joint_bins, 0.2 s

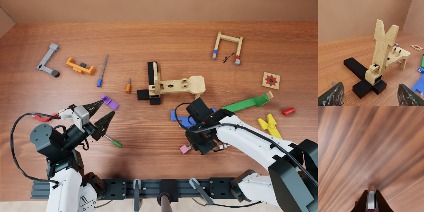R joints 32 89 39 -43 -15 89, 153 -102 19, -18 20 -96, -84 -54 4, 8. L joints 26 53 8 31 71 6, 251 199 187, 71 -69 -8, -68 -72 13, 56. Camera 62 30 787, 31 0 -95, -1 -100 0

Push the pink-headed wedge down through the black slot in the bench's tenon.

129 124 149 106 125 123 0 123 121 138 87 126 130 108
